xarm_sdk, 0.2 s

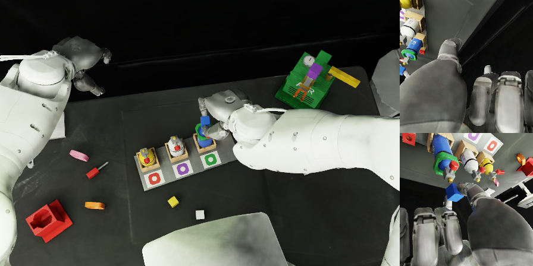R 485 -47 183, 8 26 -96, -98 18 -3, 18, tips -49 -82 196, -47 -108 197, -27 -76 100, -7 -79 93, 14 -82 85. L 642 190 217, 11 -5 -99, 96 -27 12, 66, tips -54 58 198, -53 136 199, -26 77 98, -6 78 94, 16 80 88. Camera 170 25 1028, 32 -6 -94, -18 -98 0
right.set_servo_cartesian([485.0, -47.3, 183.2, -178.0, 15.4, -99.6])
right.set_gripper_position(163)
right.move_thumb(-48.8, -81.7, 196.5)
right.move_index(-47.4, -108.3, 197.0)
right.move_middle(-27.4, -76.0, 99.8)
right.move_ring(-7.0, -78.7, 92.6)
right.move_little(13.8, -82.0, 84.5)
left.set_servo_cartesian([642.2, 190.5, 216.6, 173.1, 1.0, 74.4])
left.set_gripper_position(580)
left.move_thumb(-54.5, 57.6, 198.3)
left.move_index(-53.2, 135.6, 198.8)
left.move_middle(-25.8, 77.2, 98.4)
left.move_ring(-5.5, 78.3, 94.0)
left.move_little(15.9, 80.5, 88.2)

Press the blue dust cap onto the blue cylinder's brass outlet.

right.set_servo_cartesian([485.0, -47.0, 183.4, -178.2, 15.5, -99.5])
right.set_gripper_position(0)
right.move_thumb(-48.9, -81.6, 196.5)
right.move_index(-47.4, -108.2, 197.0)
right.move_little(13.9, -81.9, 84.6)
left.set_servo_cartesian([642.1, 190.4, 216.7, 173.1, 1.0, 74.4])
left.set_gripper_position(600)
left.move_thumb(-54.5, 57.7, 198.3)
left.move_index(-53.1, 135.4, 198.8)
left.move_middle(-25.8, 77.2, 98.5)
left.move_little(15.9, 80.4, 88.2)
